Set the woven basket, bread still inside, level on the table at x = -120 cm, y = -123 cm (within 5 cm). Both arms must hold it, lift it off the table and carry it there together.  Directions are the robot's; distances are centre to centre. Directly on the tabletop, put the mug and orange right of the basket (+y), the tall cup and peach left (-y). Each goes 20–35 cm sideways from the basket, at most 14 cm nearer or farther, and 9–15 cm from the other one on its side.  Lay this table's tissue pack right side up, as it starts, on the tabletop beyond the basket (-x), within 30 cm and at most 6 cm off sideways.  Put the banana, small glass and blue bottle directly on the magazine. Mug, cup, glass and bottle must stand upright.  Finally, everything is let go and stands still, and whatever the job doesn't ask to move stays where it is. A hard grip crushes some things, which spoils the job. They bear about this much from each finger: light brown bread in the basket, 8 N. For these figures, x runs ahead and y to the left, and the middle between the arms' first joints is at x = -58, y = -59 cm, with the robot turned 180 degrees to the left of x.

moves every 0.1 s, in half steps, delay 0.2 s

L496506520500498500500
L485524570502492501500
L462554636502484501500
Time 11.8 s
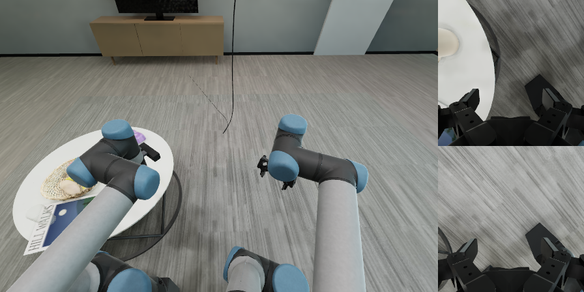C546 R553658355500600499576499435085 L427660349501600497578498438085

L428592700504476502500
L433584674504478502500
L404612689504474502500
L387626678504476502500
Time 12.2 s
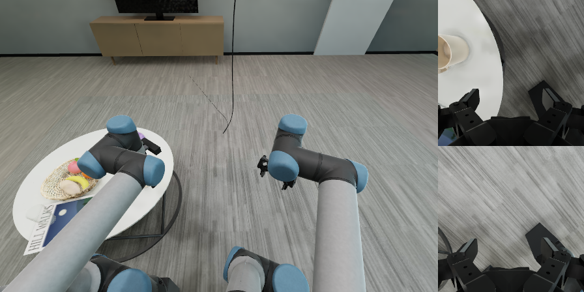C546 R553658355500600499576499435085 L423667366501600498582498443085

L391618651502478501500
L414592607502484501500
L443562565500490500500
L468534534
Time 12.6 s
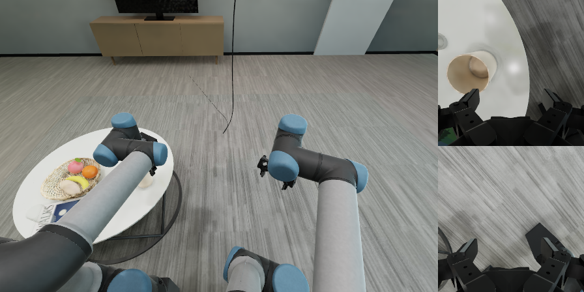C546 R553658355500600499576499435085 L411680386501600500587500451085

L483518514
L491510507
L495506502
L497504501
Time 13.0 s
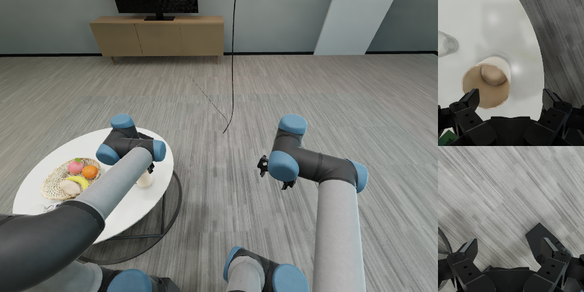C546 R553658355500600499576499435085 L408684390501600500588500453085

hold
hold
hold
hold
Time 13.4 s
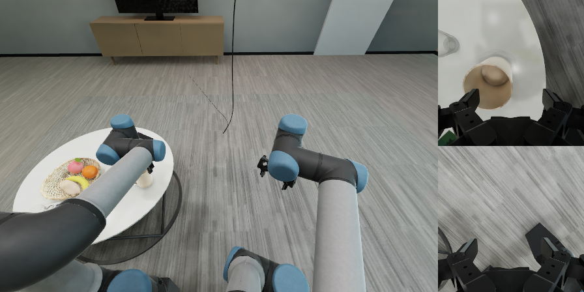C546 R553658355500600499576499435085 L407684390501600500588499453085

L501506498500500500476
L501514498500500500476
L499520497500500500460
L499526497500500500460
L500532496499500502465
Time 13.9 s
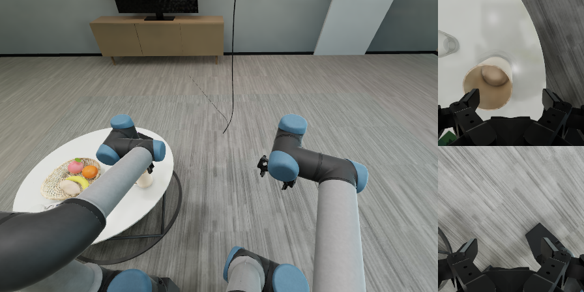C546 R553658355500600499576499435085 L407685390501600500588500453071

L500538496499500502476
L500540496499500502489
L501544498500500500492
L501544498
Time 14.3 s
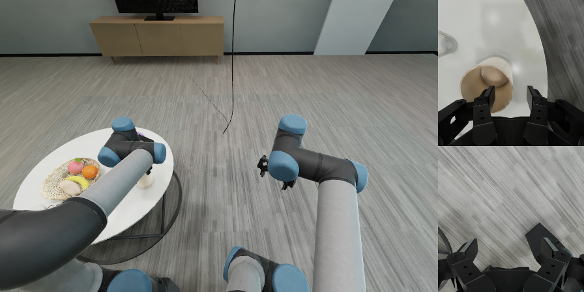C546 R553658355500600499576499435085 L407688390500600500588500453036

L501542498
L501536498
L502528496
L502522496
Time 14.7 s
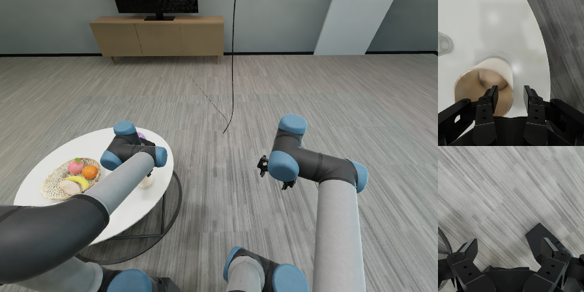C546 R553658355500600499576499435085 L407693390500600500588500453036

L500516496
L500512496
L501508498499500502464
L501506498499500502464
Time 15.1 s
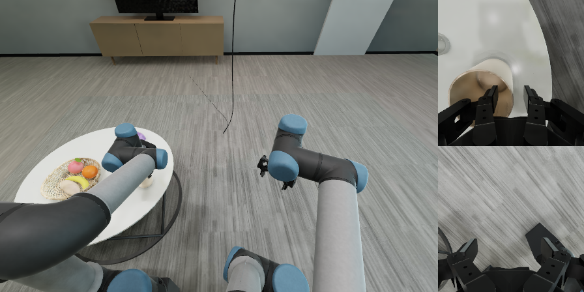C546 R553658355500600499576499435085 L407695390500600500588500453036

L501506498499500502464
L501504498
L501504498500500500479
L501502498500500500492
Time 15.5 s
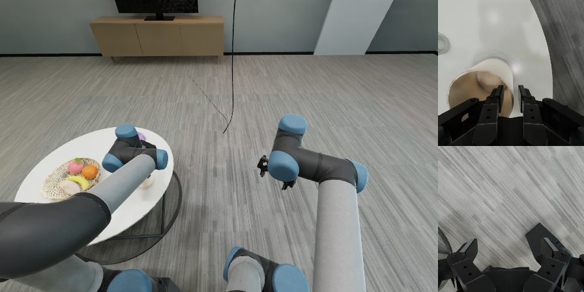C546 R553658355500600499576499435085 L407696390500600500588500453008

L501502498500500500493
L501502498498500499493
L501502498498500499493
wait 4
L501492498
L501480498
L510466502
L518450510
L518450510
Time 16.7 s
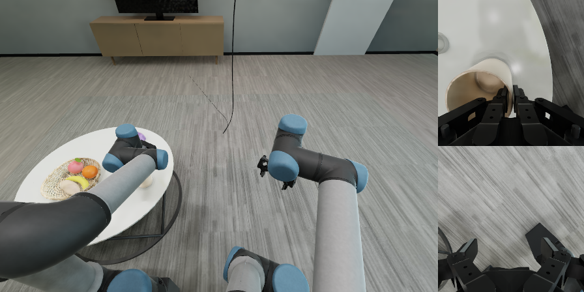C546 R553658355500600499576499435085 L407695390500600499588500453007

L515454511
L509466508
L507474505
L503482503
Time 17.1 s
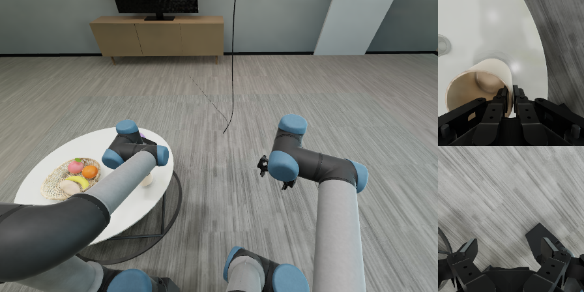C546 R553658355500600499576499435085 L409691391500600499588500453007

L503486503
L503488503
L503488503
L501490503
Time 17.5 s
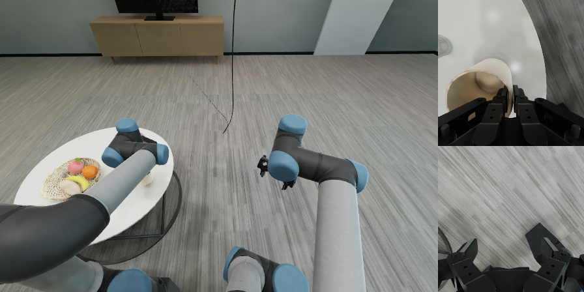C546 R553658355500600499576499435085 L409690391500600499588500453007

L501492503
L499494502
hold
hold
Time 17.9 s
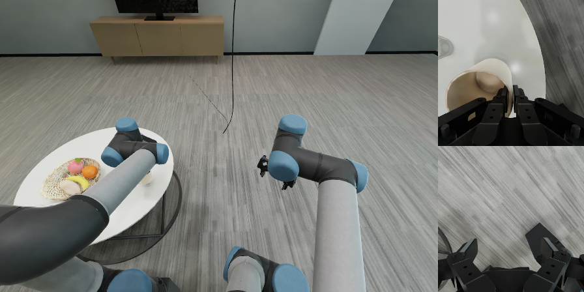C546 R553658355500600499576499435085 L409689391500600500588500453007

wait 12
L516506509
L543512526
L559514535
L554510532
